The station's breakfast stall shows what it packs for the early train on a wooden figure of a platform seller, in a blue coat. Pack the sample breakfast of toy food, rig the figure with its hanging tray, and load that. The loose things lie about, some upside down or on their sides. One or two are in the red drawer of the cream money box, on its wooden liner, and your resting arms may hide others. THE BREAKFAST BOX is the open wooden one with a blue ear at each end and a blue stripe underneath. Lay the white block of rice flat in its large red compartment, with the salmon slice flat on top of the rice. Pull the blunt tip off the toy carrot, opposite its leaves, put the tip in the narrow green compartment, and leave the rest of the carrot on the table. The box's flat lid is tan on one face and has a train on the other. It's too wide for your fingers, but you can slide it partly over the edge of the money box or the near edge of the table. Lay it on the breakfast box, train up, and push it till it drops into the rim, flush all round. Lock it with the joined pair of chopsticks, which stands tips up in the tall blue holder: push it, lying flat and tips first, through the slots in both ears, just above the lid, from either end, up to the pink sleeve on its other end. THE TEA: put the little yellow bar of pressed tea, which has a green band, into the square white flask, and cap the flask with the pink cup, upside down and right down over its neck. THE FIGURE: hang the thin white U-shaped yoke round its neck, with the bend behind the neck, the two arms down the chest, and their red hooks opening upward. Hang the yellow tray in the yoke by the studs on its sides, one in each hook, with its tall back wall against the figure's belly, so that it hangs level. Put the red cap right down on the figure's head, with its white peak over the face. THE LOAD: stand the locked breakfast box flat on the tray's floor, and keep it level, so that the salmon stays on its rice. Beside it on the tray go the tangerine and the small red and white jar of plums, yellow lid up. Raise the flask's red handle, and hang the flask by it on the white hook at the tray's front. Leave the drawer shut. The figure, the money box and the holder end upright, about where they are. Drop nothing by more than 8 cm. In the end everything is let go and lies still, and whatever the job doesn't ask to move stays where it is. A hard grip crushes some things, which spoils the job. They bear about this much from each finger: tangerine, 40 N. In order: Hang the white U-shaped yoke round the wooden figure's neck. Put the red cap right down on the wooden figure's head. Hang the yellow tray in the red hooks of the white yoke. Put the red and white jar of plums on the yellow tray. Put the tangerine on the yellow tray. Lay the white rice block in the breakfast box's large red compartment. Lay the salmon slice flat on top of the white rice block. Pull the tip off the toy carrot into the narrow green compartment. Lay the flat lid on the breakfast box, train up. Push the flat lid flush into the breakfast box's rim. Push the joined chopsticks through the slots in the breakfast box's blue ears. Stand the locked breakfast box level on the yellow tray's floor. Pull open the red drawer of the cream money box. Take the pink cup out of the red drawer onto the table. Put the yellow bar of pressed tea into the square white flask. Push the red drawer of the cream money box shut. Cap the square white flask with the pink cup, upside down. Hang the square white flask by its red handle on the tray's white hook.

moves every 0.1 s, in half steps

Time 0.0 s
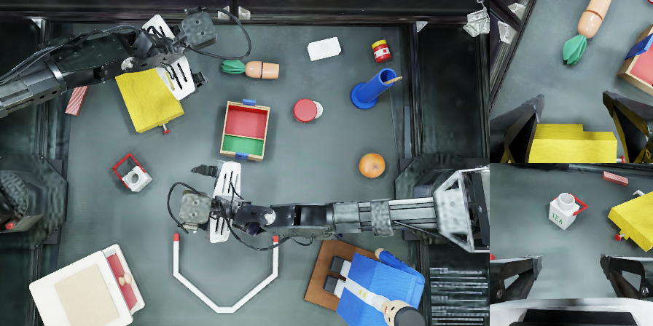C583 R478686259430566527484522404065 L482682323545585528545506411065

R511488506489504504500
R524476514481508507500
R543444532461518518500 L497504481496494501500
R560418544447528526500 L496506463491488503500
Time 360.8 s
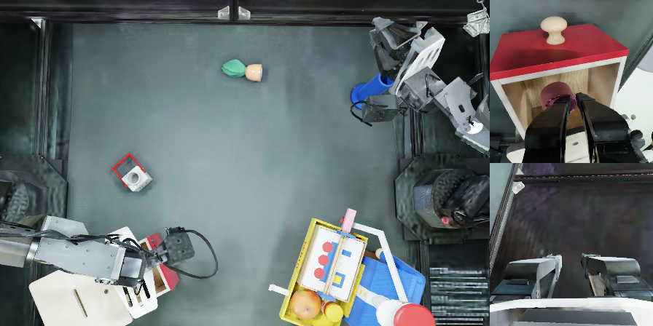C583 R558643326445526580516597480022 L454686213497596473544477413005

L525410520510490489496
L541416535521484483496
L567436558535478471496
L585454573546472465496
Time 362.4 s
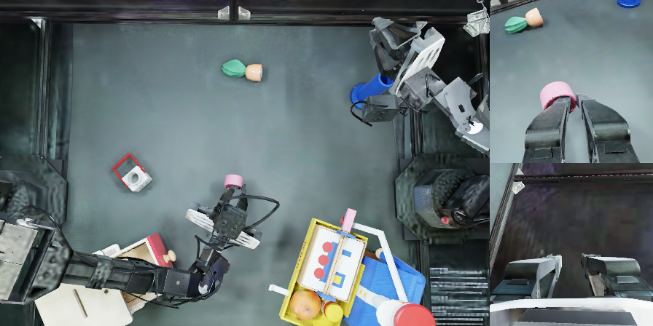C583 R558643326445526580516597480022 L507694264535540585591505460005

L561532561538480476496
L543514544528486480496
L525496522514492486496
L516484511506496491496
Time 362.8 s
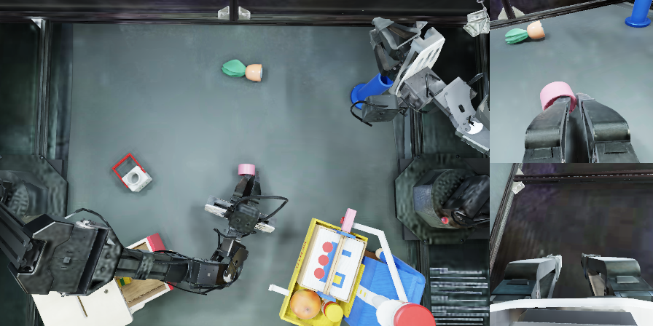C583 R558643326445526580516597480022 L512700270531525592594503467005

L511478508501498492496
L509478506501498492496
L507480507501498492496
L507480507501498492496
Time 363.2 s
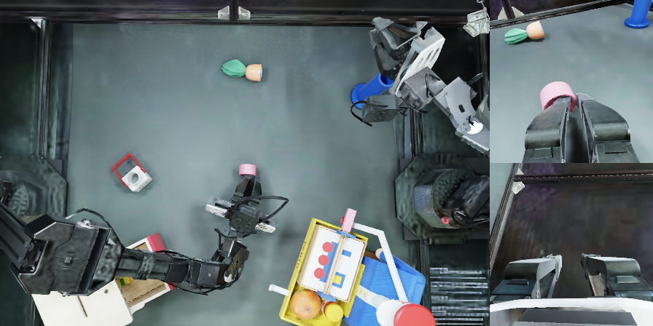C583 R558643326445526580516597480022 L513700270531524592594503467005

L507480507501498494496
L507480507503498494496
L507478507503498494496
L507480507501498494496
L507480505501498494496
L507478507501498494496
L509478508501500494496
L507478507501498494496
L507478505501500494496
L507478507501498494496
L507480507501498494496
L507478505501498494496
L507478505501498494496
L507478505501498494496
L507480507501498494496
L507478505501498494496
L507480507501498494496
L507480507501498494496
L507480507501498494496
L505482507501498494496
L505482507501498494496
L505488505501498494496
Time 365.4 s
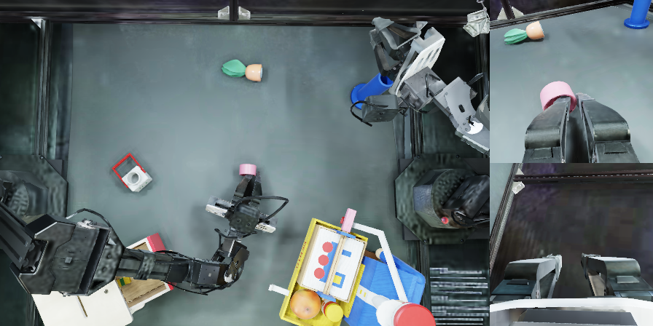C583 R558643326445526580516597480022 L513700270531524592594503467005

L505494505501498494496
L506496503501498494496
L503498505501498494496
L505494505501500494496
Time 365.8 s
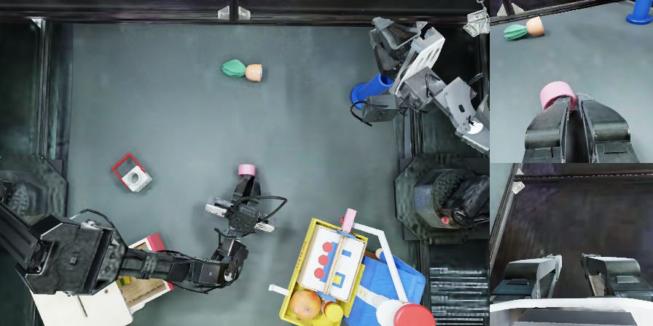C583 R558643326445526580516597480022 L512703270531524592595503468005

L508492501501500492496
L506496503501500494496
L504498503
L500500500500500500496
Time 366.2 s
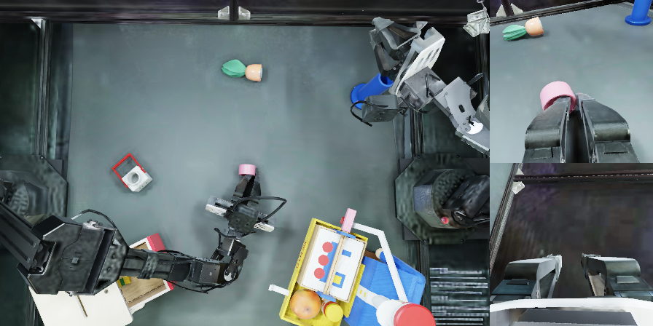C583 R558643326445526580516597480022 L513703270531523592594502467005

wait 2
L500496500
L500494500
L500492498
L500490498
L500488498
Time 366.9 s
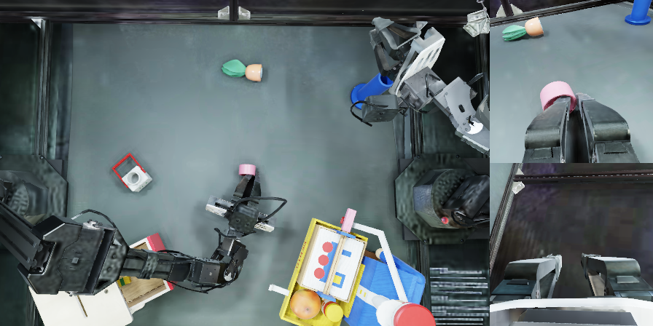C583 R558643326445526580516597480022 L513703270532523592594503467005

L500488500
L500486500498500498514
L500486500498500498508
L500484498500500498505
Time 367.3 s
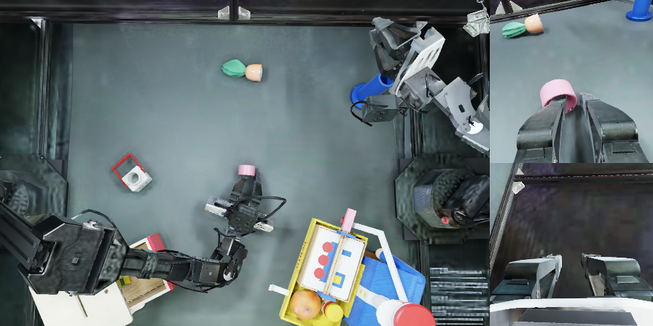C583 R558643326445526580516597480022 L512704270531524592594504467013

L501480494
L498476488
L497476481
L496472475
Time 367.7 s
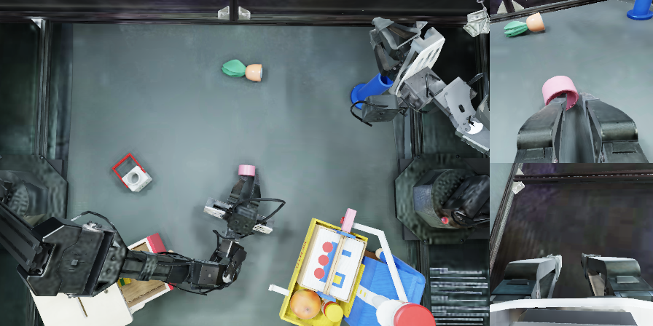C583 R558643326445526580516597480022 L511704269531524592594504467013

L498470475
L500468478
L499466480501500494500
L501466484501500494500
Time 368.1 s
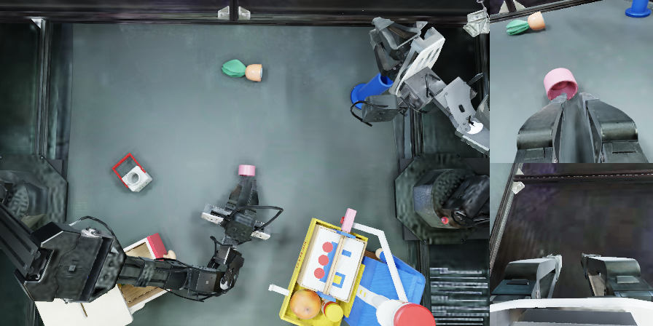C583 R558643326445526580516597480022 L510704266531524592594505467013

L501466484501500494500
L503464484501500494500
L504466487501500494500
L506468491499500494500
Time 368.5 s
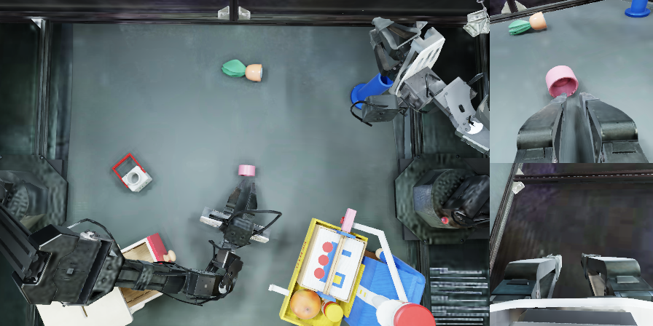C583 R558643326445526580516597480022 L509704264530524592594505468013

L507466493499500492500
L507466495499500492500
L507468493499500492500
L507468493499502492500
L507468493501502494500
L507468493501502494500
L507470495501500494500
L507470495501500494500
L509470495501500494500
L507470495499502494500
L509472493499502492500
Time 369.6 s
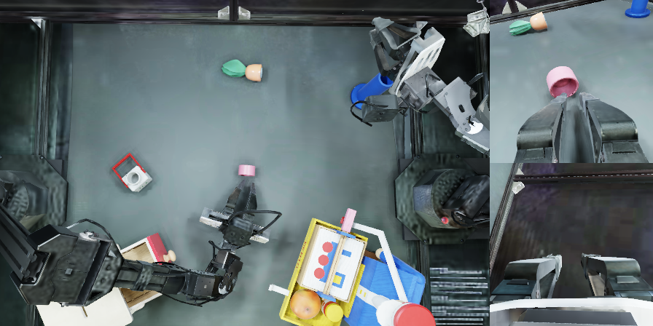C583 R558643326445526580516597480022 L509703264530524592595505468013

L509470493499502492500
L507470495501500494500
L507470495501500494500
L507470495501500492500
L507472495499500492500
L509472493499502492500
L509472495499502494500
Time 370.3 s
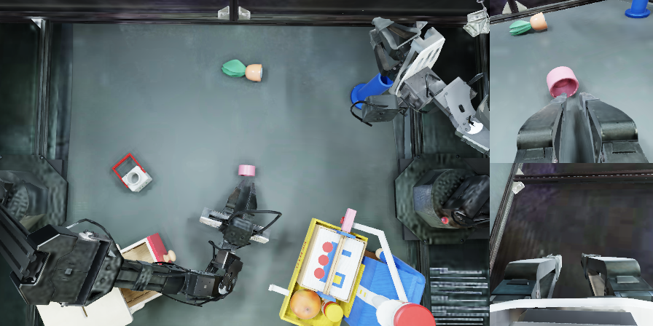C583 R558643326445526580516597480022 L509703264530524592594505468013

L509472493499502494500
L507470495501500494500
L507470497501500492500
L507470497501500492500
L507470495501500492500
L506458489499500494500
L504446487499502494500
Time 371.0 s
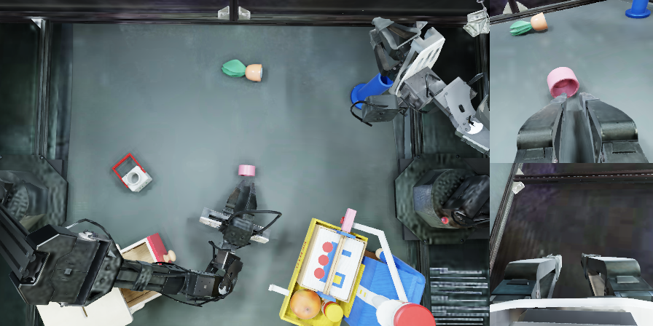C583 R558643326445526580516597480022 L509702264530524592595505468013

L500410478494504497500
L493380470489506502500
L478356464471512515500
L464344458457518527500
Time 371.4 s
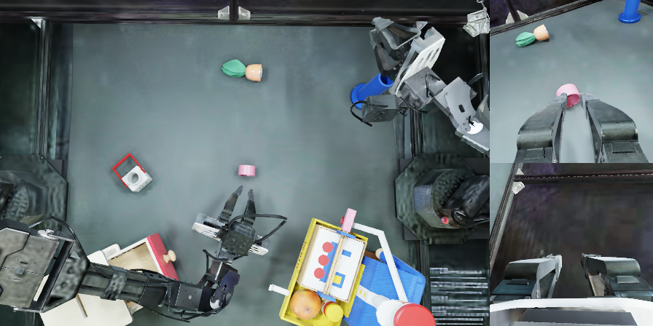C583 R558643326445526580516597480022 L507685259531537587592511462013

L446356448448522532500
L429378440446522534500
L411410426445522536505
L398432416445522538505
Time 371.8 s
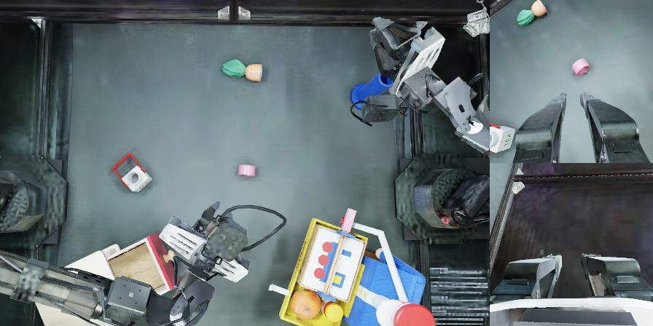C583 R558643326445526580516597480022 L494668248527570566582519446016

L385456408447520538500
L376474403447520538500
L371486400447522540500
L371490400447522540500
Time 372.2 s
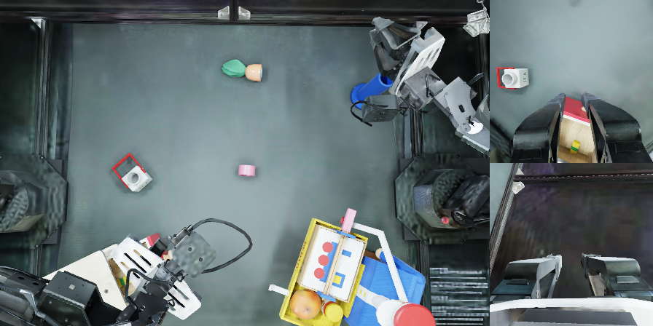C583 R558643326445526580516597480022 L472665231513592536569518430017

L385516412449522540505
L399540423448522542505
L424576443448522544505
L446598459446518542500
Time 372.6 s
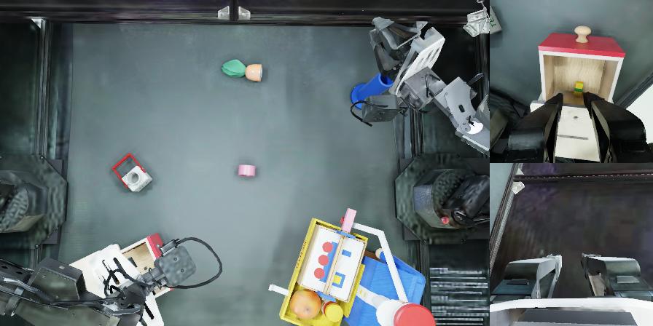C583 R558643326445526580516597480022 L455674217489599505552510415023

L467592476458512536500
L478574484467506527500
L487540492483502515500
L496516497493500505500
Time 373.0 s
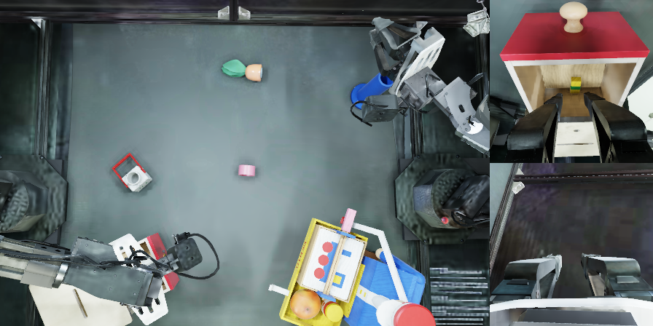C583 R558643326445526580516597480022 L451686215474596489547502412023

hold
hold
hold
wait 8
L494504499497500506500
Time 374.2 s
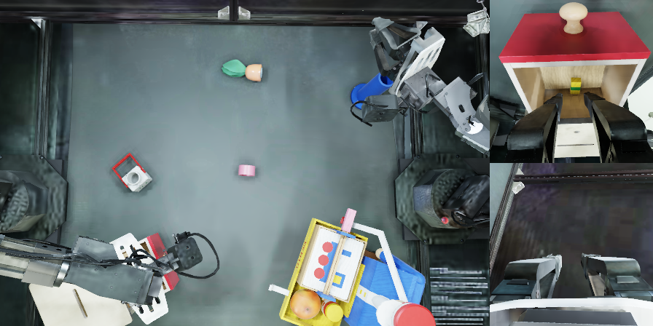C583 R558643326445526580516597480022 L451686215474596488547502412023

L488512498492502511500
L485514493485504516500
L485514491479504519500
L486518489483504517500
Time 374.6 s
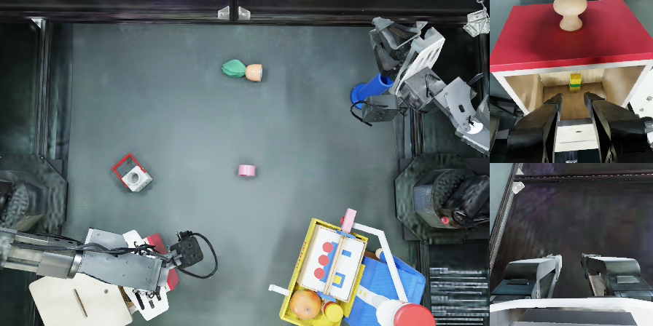C583 R558643326445526580516597480022 L449688214466592480545497410023

L485522491488502512500
L486524489493502507500
L486526489
L491520492
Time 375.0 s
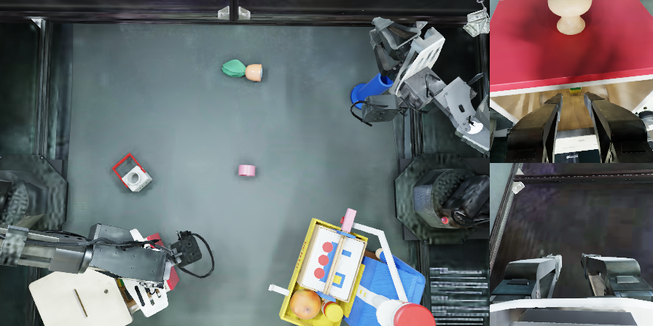C583 R558643326445526580516597480022 L447692213462590476544495410023

L491518492
L491516490500500500500
L493514491
L493514491
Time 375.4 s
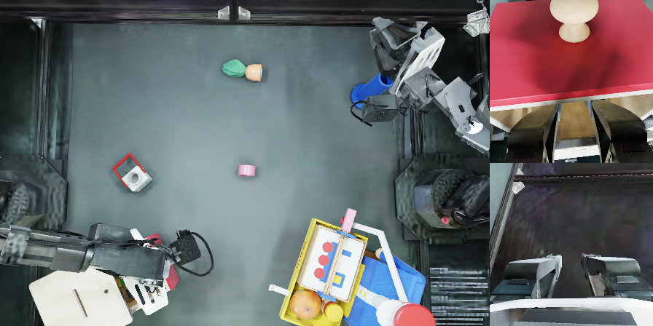C583 R558643326445526580516597480022 L446694212463590476545495411023

L492516489500502500500
L490514486
L492512489
L494510489500504498500
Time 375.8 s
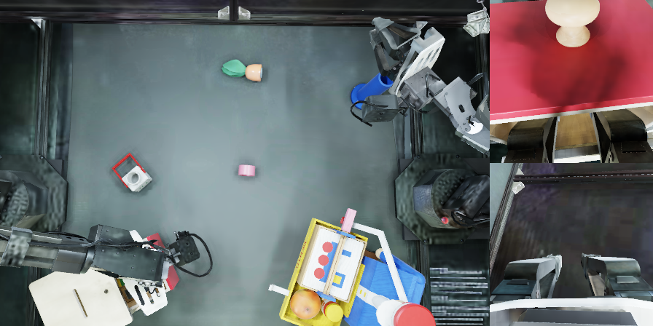C583 R558643326445526580516597480022 L446696212464590476545495411023

L495506491
L493504491
L495502493
L495500493
L495500493
L495500493
L495500493
L495500493
L495500493
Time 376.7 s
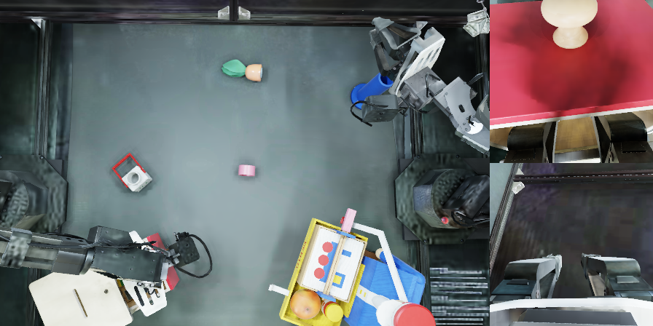C583 R558643326445526580516597480022 L446696211464590476545494411023

L495500493
L497500495
hold
hold
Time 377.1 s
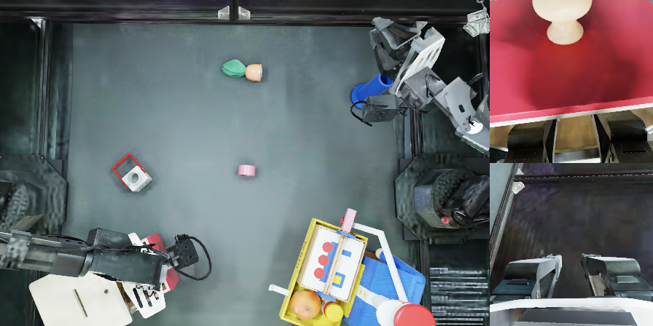C583 R558643326445526580516597480022 L445696211464590476544494410023

hold
L498502500
L500504500
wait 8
L500502500
hold
